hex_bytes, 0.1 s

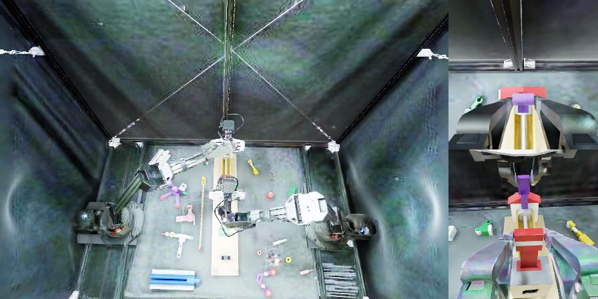R 34 1051 382, 0 31 95, 100 1 0, 31. L 35 1076 556, 0 87 50, 100 0 -1, 26. Camera 1216, 2 89 45, 100 -2 0

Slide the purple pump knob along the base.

7F6803803800800800FFF8058057FD800800800FFF
